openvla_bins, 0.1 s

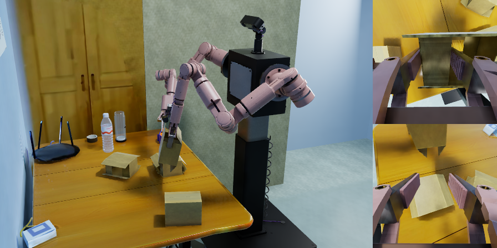R -95 34 1935, -7 91 -40, -99 -10 -5, 47. L -73 80 1684, -21 91 37, -3 -38 92, 41. Camera 911, 0 -94 -34

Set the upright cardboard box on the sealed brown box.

125 139 147 126 119 119 178 134 129 117 132 107 117 115
